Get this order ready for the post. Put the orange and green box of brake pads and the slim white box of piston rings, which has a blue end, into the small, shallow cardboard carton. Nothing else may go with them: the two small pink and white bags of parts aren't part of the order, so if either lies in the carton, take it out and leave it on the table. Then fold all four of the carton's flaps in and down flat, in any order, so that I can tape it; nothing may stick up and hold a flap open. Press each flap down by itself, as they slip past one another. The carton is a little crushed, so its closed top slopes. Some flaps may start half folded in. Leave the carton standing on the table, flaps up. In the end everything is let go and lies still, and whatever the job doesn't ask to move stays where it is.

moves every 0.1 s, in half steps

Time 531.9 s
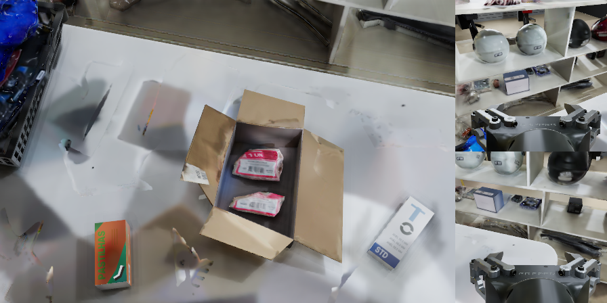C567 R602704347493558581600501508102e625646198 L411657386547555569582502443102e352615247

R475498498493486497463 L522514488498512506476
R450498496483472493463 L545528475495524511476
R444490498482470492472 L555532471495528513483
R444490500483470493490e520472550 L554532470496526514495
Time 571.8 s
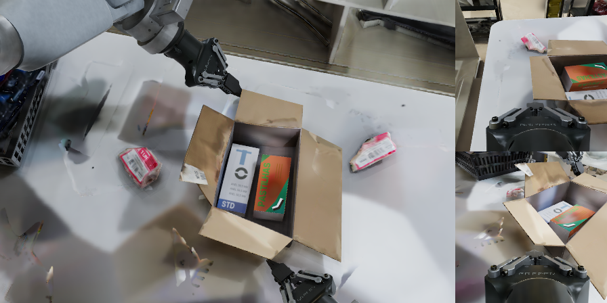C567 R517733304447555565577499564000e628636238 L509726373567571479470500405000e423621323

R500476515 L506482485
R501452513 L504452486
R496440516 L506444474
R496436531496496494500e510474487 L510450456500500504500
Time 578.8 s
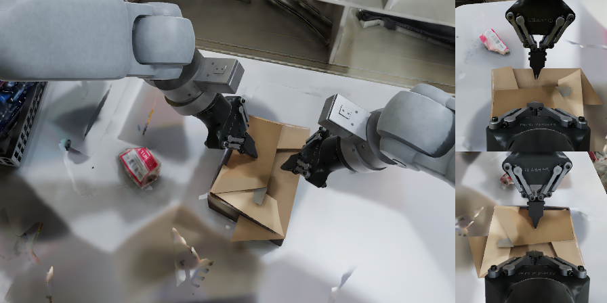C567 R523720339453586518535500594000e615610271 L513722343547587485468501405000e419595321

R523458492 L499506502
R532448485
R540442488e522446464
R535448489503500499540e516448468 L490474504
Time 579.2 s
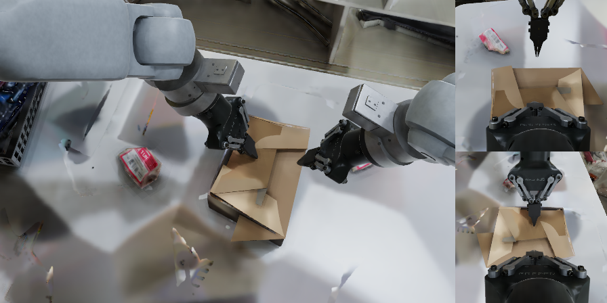C567 R529710337453586518535500594003e619603265 L512721343547587485468501405000e418594321

R532452485501500498540 L479446509
R535446484500500500540 L466424514500500500540
R538440486500500500540 L455420514500500500540
R545434486501502498540 L448420515500500500540
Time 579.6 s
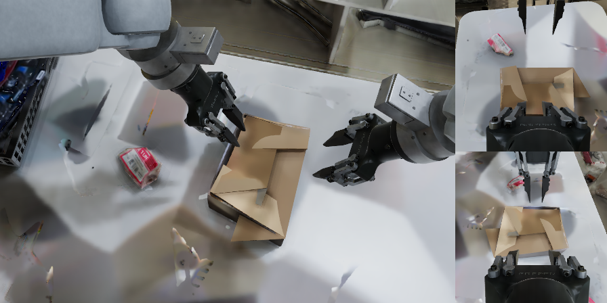C567 R535700334452586518535500594050e622597258 L506708346547587485468501405028e412587318

R546430484503500499540e516456446 L448420515500500500540
R548424483502500501536e514454441 L448420515500500500540
R551422482500502500523 L448418515500500500540e449474466
R532454492501502498511 L470452509500500500534e467490480
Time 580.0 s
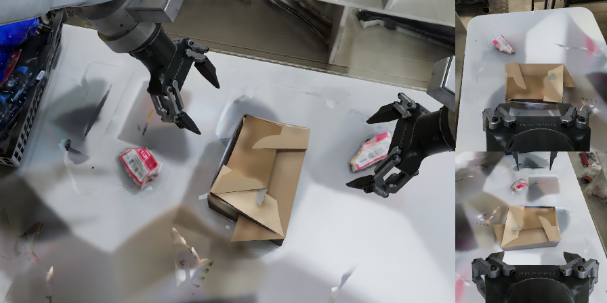C567 R545684330453586518535499594100e626589246 L494691350547587485469500405086e402579310

R511486500 L497486503501500498521
R502502496 L503500497500500500509
hold
hold
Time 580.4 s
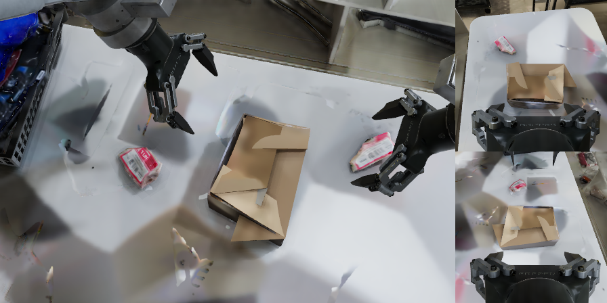C567 R545683330453586519535499594101e626588245 L493690350547587485469501405101e400579310

hold
hold
hold
hold
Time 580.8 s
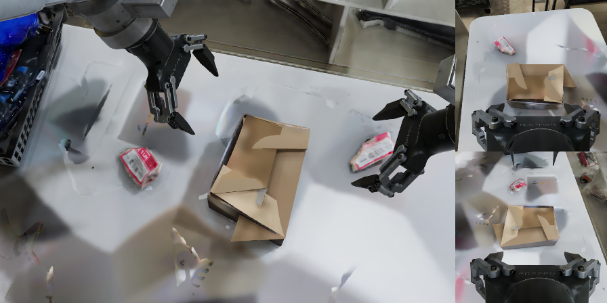C567 R546683330453586519535499594101e626588245 L494690350547587485469501405101e400579310

hold
hold
hold
hold
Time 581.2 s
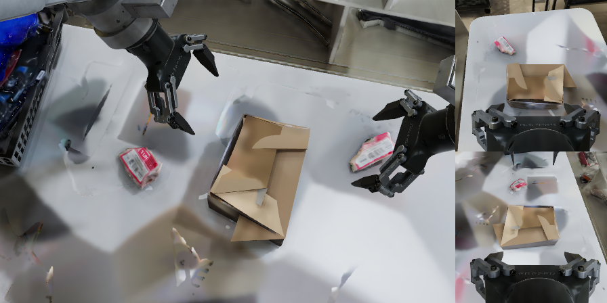C567 R546683330453586518535499594101e626588245 L494690350547587485469501405101e401579310

hold
hold
hold
hold
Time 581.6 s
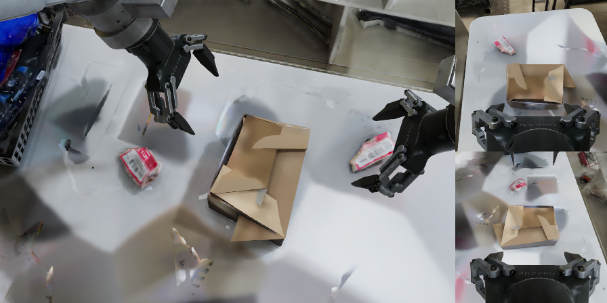C567 R546683330453586518535499594101e626588245 L494690350547587485469501405101e401579310

done
